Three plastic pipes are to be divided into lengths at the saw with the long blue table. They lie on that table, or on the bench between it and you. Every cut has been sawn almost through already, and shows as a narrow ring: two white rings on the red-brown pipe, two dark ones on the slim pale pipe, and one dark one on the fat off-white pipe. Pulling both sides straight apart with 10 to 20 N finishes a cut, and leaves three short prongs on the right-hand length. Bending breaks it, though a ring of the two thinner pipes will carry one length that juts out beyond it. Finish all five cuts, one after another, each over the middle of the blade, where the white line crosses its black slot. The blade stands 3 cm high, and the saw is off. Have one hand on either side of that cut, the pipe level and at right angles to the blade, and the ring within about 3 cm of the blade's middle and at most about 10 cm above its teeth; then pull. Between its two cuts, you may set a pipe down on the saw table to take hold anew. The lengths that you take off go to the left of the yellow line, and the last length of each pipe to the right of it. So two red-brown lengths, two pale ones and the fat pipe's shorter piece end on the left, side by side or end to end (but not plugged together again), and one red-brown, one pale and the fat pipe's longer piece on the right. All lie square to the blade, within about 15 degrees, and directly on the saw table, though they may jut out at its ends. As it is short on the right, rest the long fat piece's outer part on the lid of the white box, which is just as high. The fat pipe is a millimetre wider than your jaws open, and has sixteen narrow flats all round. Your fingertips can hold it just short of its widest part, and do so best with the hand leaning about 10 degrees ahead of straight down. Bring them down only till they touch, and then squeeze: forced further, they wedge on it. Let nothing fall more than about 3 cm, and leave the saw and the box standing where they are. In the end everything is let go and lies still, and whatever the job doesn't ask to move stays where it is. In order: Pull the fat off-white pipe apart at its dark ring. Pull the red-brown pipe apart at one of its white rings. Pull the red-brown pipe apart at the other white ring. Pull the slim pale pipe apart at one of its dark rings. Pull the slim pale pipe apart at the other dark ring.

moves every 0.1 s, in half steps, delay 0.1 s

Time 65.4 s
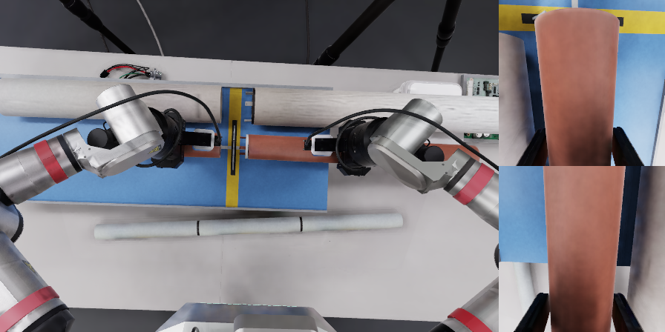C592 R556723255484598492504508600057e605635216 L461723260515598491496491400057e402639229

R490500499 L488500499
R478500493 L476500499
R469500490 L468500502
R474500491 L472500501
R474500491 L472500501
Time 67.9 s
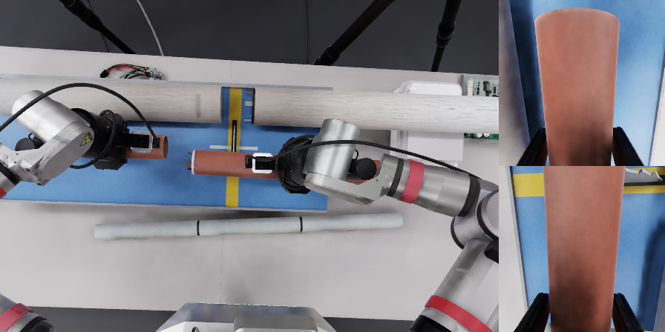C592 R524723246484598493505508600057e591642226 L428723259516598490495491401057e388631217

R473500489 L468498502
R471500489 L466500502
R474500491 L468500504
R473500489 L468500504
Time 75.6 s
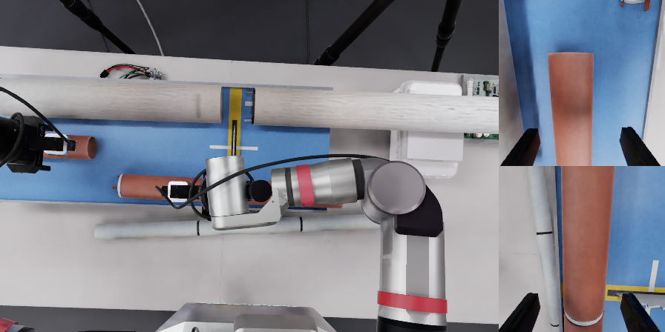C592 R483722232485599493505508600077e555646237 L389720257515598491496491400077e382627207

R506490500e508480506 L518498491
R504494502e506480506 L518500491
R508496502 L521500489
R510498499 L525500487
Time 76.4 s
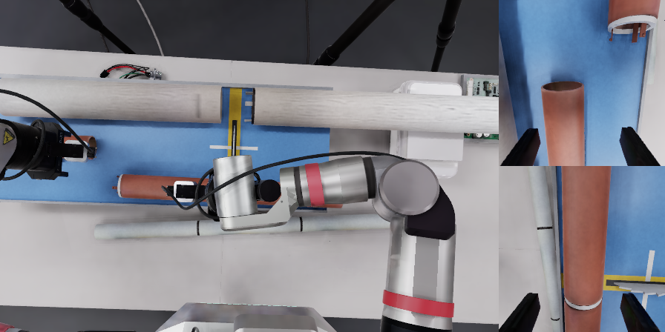C592 R486720232485599493505508600077e558643237 L399720254515598491496491400077e381624205

R506498500 L520500491
R508500500 L520500491
R512500497 L524500491
R514500497 L527500489
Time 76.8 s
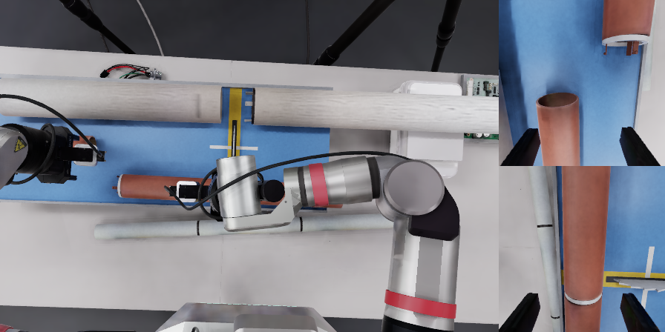C592 R488720232485599493505508600077e560642237 L403720252515598491496491400077e381623205

R512500499 L527500489
R512502499 L525500489
R514502499 L525500489
R514500497 L528498491
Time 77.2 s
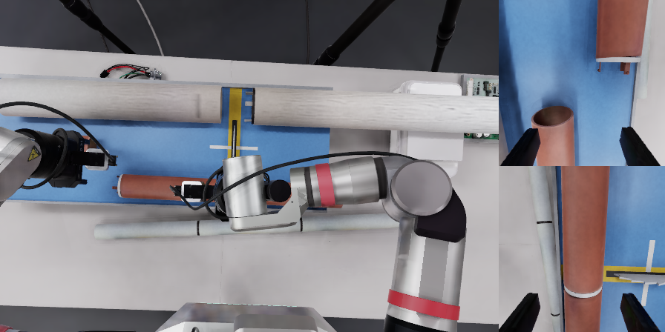C592 R491720232485599493505508600077e562642237 L409720249515598491496491400077e381623205

R512500497 L528498491
R516502499 L526500491
R520502499 L525502489
R522500499 L527500489
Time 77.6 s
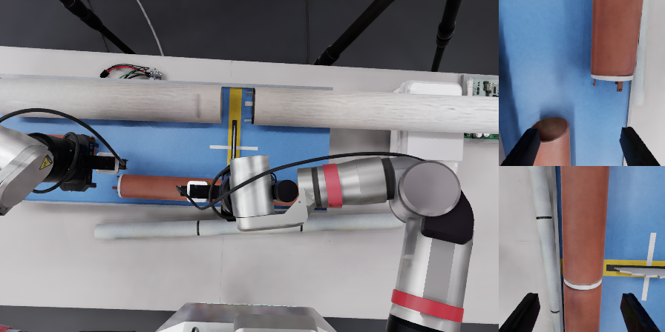C592 R494720232485599493505508600077e565641237 L414720248515598491496491400077e381622205

R522500497 L529500489
R522502499 L530500491
R522502499 L529502489
R522502499 L531502488
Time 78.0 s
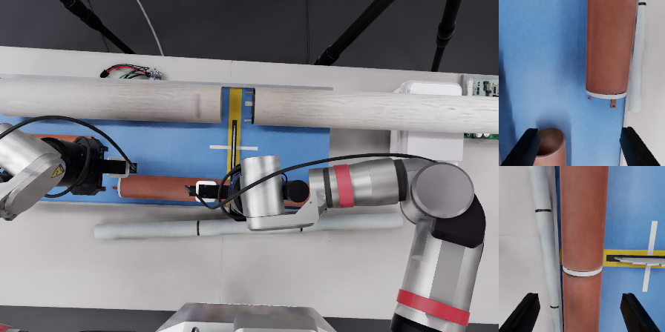C592 R498720232485599493505508600077e570641236 L419720245515598491496491400077e381623205

R520502497 L529500489
R520500497 L528500491
R522500497 L527500489
R522502499 L529500489
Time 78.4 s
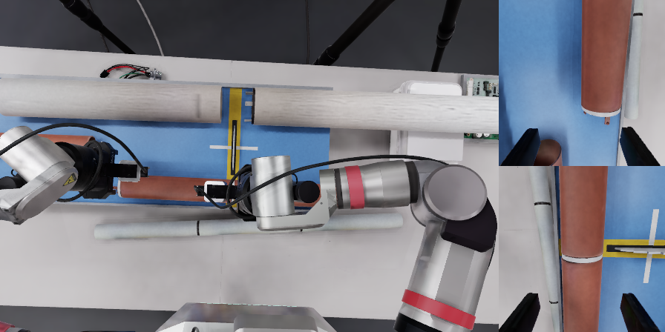C592 R503720232485599493505508600077e574640235 L425720243515598491496492400077e382624206

R522502499 L529502489
R522500499 L529502489
R522500497 L529500487
R520502497 L529500489e500518502
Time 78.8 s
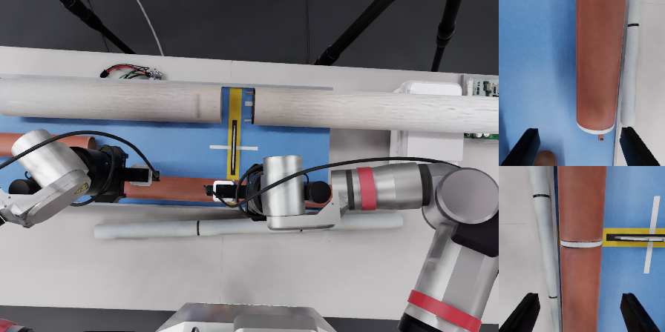C592 R507720232485599493505508600077e578639234 L431720241515598491496492400077e382626208

R520502497 L527500489e502518502
R518502499 L527502487
R518500499 L527502489
R516500497 L526500491
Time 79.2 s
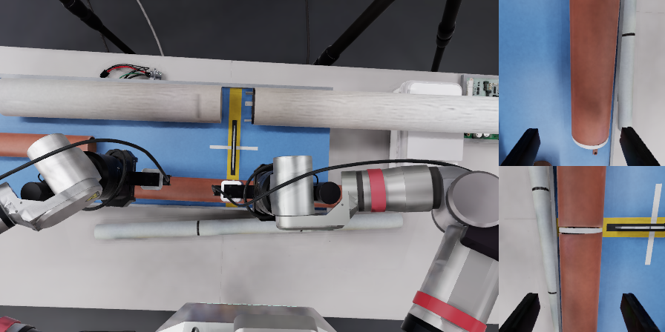C592 R511720232485599493505508600077e581639233 L436720239515598491496491400077e383628209

R514502497 L524500491
R512502497 L522500491
R512500497 L520500491
R510500497 L516500493
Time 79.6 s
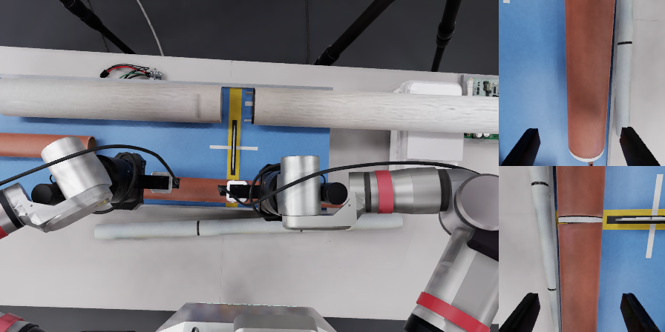C592 R513720232485599493505508600077e583638232 L440720238515598491496491400077e384630210

R510502497 L516500493
R508502498 L516500493
R508500498 L514502493
R506500500 L510502496
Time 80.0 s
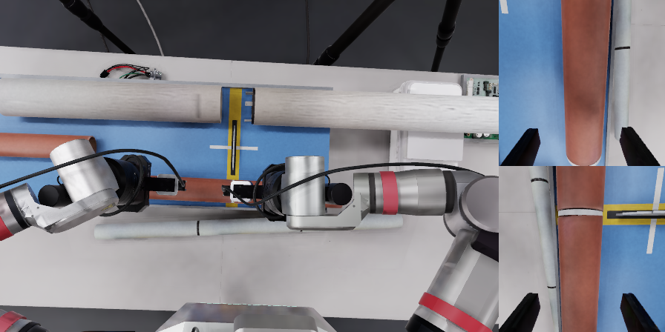C592 R515720232485599493505508600077e585638231 L443720237515598491496491400077e385631211

R506500498 L510500496
R506500498 L510500496
R506502498 L510500496
R506502498 L508500496
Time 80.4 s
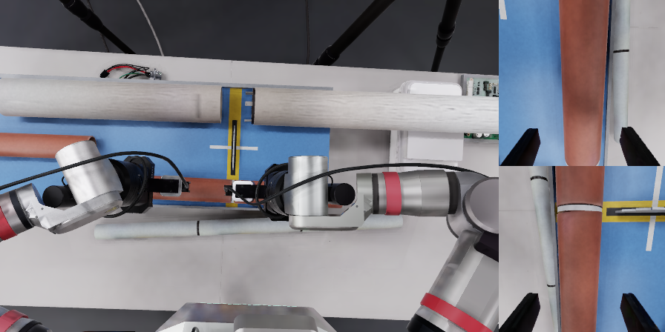C592 R516720232485599493505508600077e586637231 L445720236515598491496491400077e385632212

R506500498 L508500496
R504500498 L508500496
R504500496 L508500496
R504500496 L506500498
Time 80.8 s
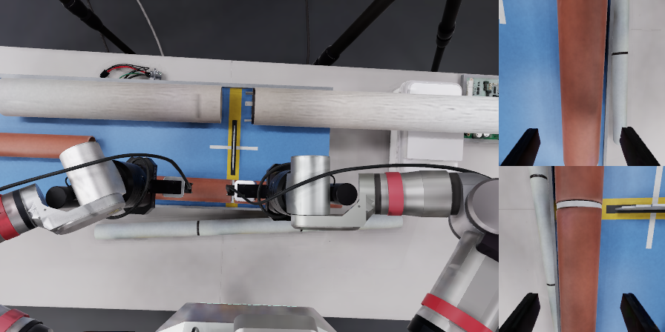C592 R517720232485599493505508600077e587637230 L446720236515598491496491400077e385633212

R504502498 L506500498
R504502498 L506500498
R506500498 L508500496
R504500498 L506500496
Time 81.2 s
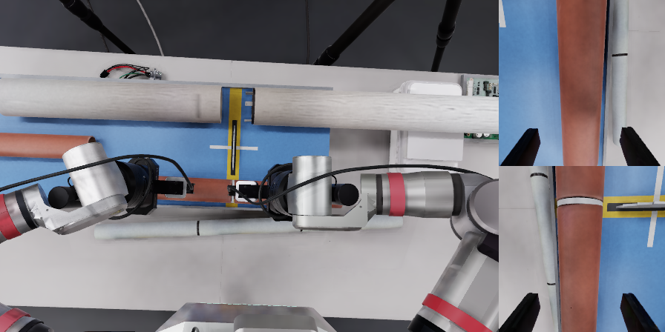C592 R518720232485599493505508600077e587637230 L447720235515598491496491400077e386633213

R504500498 L506500496
R504500498 L506502498
R504502498 L506502498
L504500498
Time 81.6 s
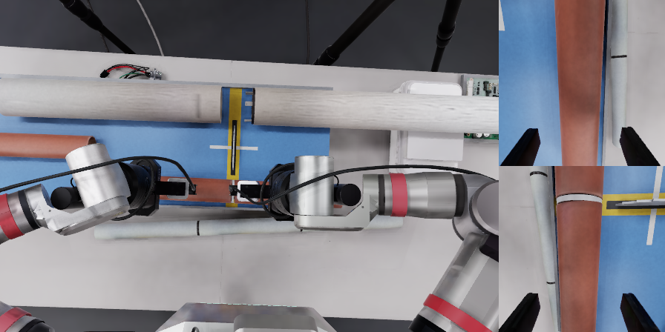C592 R518720232485599493505508600077e588637230 L448720235515598491496491400077e386634213

hold
hold
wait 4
R498510498 L502510500
R496520496 L502520500
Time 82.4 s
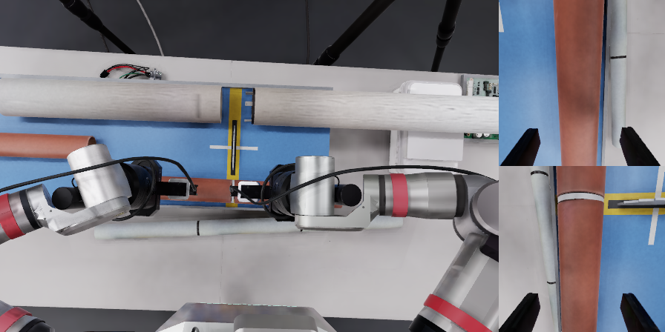C592 R518721232484598493505508600077e588638229 L449721235515598491495492400077e386635213

R494524494498502500500 L500526500500502500500
R494518494 L500522500
R496516496 L502518498
R496516498 L502518498
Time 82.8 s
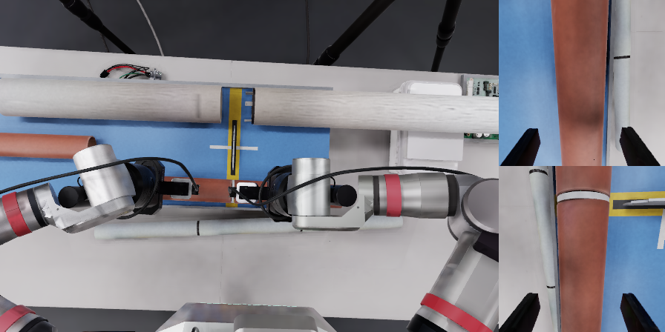C592 R517725230484598492505509600077e587640229 L449725235515598491494492400077e387637214

R496516498 L500518498
R496516498500504500500 L500516498
R498514500 L500516498
R498512500 L500514498498502500500
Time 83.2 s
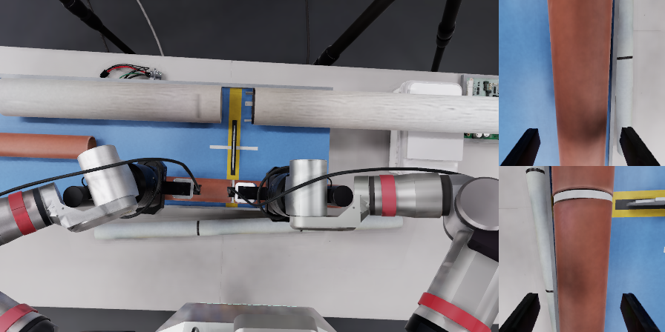C592 R517728230484598492506509599077e586642229 L449728235515598491494492400077e388639214

R498512500 L500514498
R498510498 L500512498
R498510498 L500510498
R498506500 L498506498
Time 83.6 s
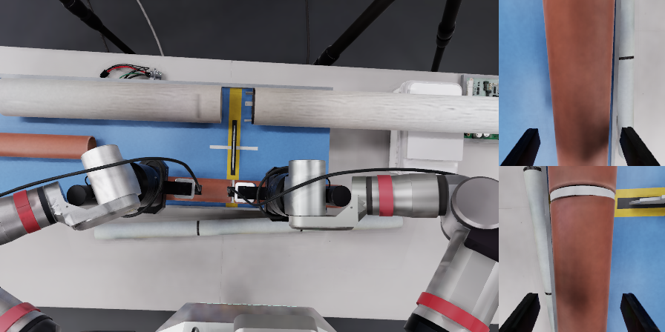C592 R516730230484598493506509599077e585643229 L450730235515598490493491401077e389641214

R498506500 L498506498
R498506500 L498508498
R498506498 L500508498
R498506500 L500508498
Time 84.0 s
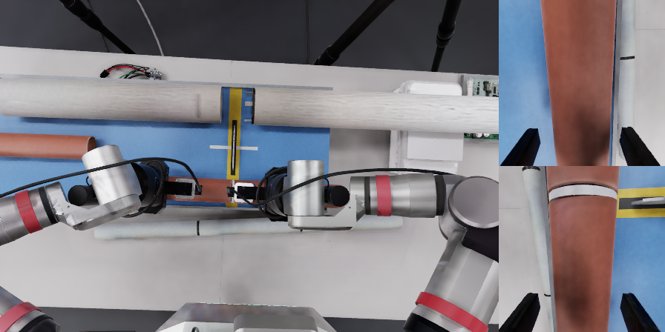C592 R516731230484598493506509599077e585644229 L450731234515598490493491401077e389642214

R498506500 L500508498
R498508500 L500508498
R498508500 L500508498
R500506500 L498508498
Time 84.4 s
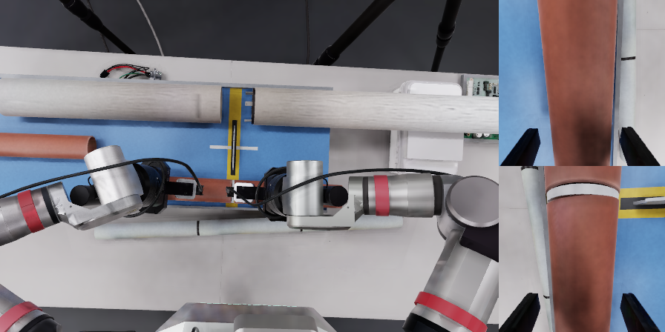C592 R516732230484598492506509599077e585645229 L450732234515598490493491401077e389642215

R500506500 L498508498
R498506500 L498508500
R498506500 L500508498
R498506500 L500506498
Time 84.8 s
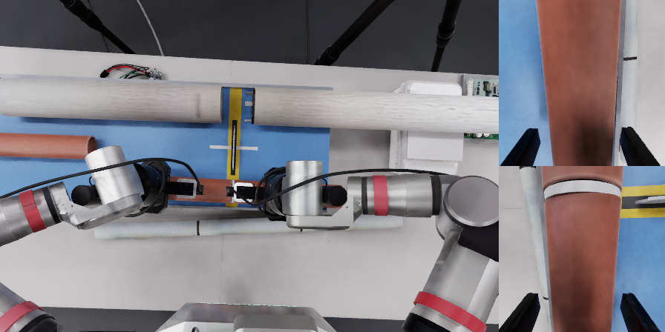C592 R516733230484598492507509599077e584646229 L450733234515598490493491401077e389643215

R498506500 L500506498
R498502500500500500460 L498504500500498500460
R500502500500500500460 L498502498500498500460
R500500500500500500460 L498502498500500500460
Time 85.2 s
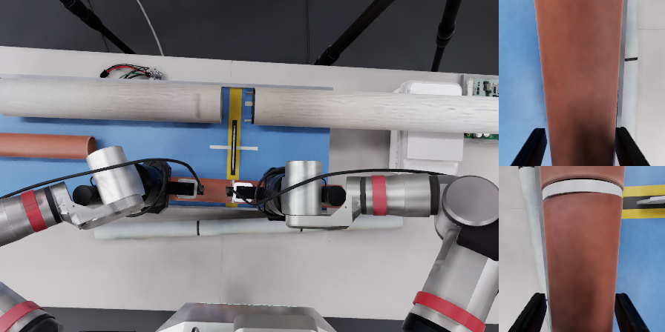C592 R516734230484598493507509599056e584646229 L450734234515598490494491401057e389644215

R500500500500500500460 L498502500500500500460
R500500500500500500460 L498502500500500500460
R500500500500500500460 L498502500500500500460
hold
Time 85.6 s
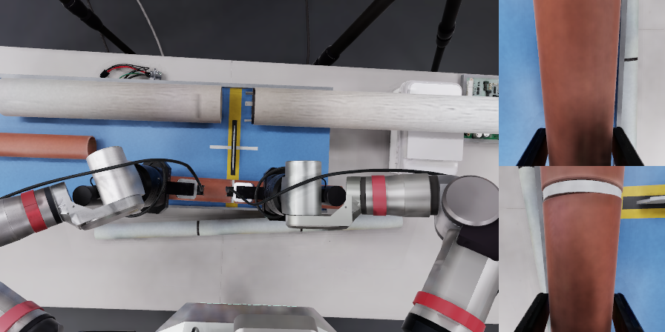C592 R516734230484598493507509599057e584646229 L450734234515598490493491401057e389643214

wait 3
R500488500 L498488500
R500476502 L498476500
R500476504 L498476504
R500476508 L498476508
R501472510 L498472508
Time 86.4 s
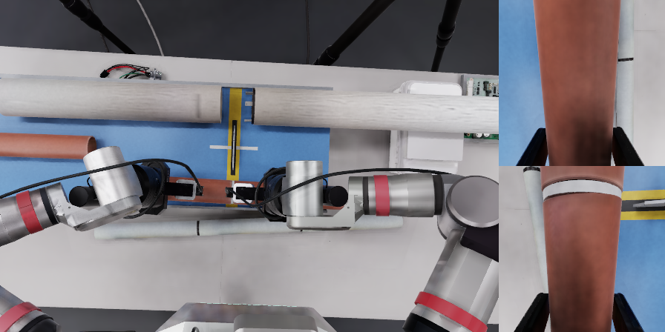C592 R516730230484598492506509599057e585644230 L450730234515598490493491401057e389641214

R501478510 L498478508
R503480514 L501480512
R503478518 L501478514
R501484516 L499484514
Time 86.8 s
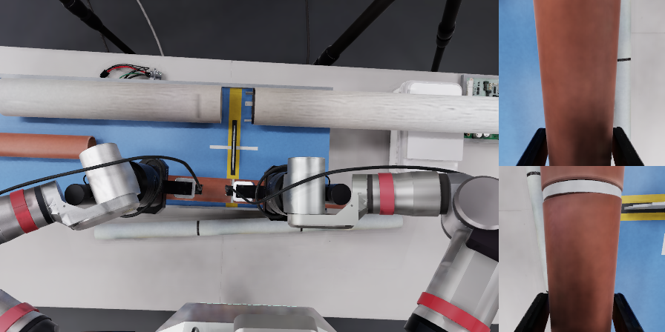C592 R516725232484598492506509599057e585641230 L450726236515598490494491401057e388639215

R501488518 L499488516
R501484524 L501486522500498500490
R503488522 L501488518
R503492522 L501492520
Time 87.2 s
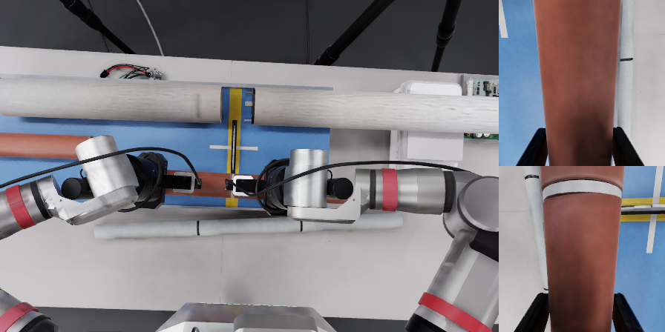C592 R516723235484598492506509599057e585639231 L451723239515598490494491401057e389638216

R501492528500498500490 L501494526
R501494526 L501494524
R501496522 L499496522
R501498526 L499498526
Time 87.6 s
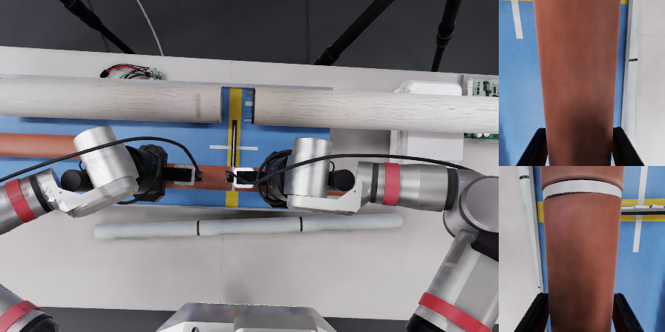C592 R516723239484598492505509599057e585639231 L451723243515598490494491401057e390638218

R504498532e498508500 L502498532
R503498528e498508498 L501498526
R501500524 L501500522
R501500524 L499500522
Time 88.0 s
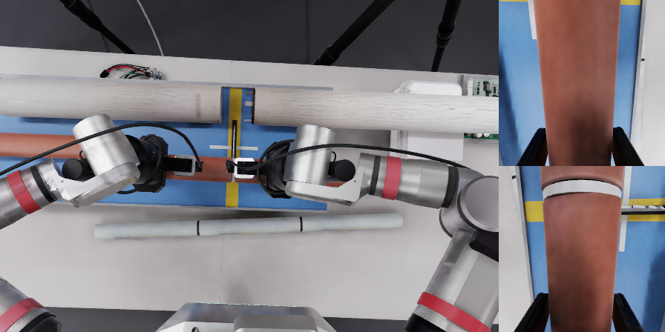C592 R517723244484598492505509599057e584639231 L451723248515598490495491401057e392639219

R501498524 L501500524
R501498524 L501498522
R501498522 L501498520500498500490
R501498520 L501498516
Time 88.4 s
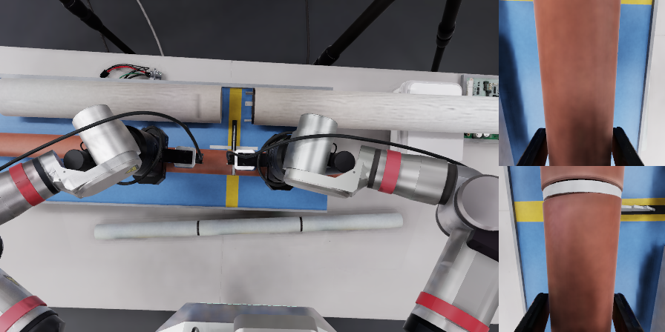C592 R517723248484598492505509599057e583640232 L451723252515598490495491401057e393640221

R501498518 L501500516
R501498516 L501498516
R501498516 L501498514
R501498514 L501498512
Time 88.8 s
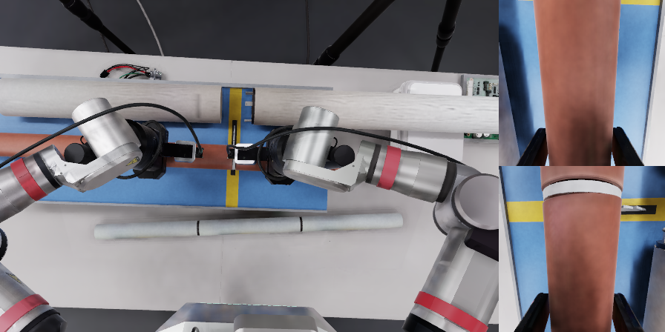C592 R517723251484598492505509599057e582640232 L451723254516598490495491401057e395641222

R503498512 L501498510
R503498512 L501498510
R501498512 L501498510
R501498510 L501498510e504488508
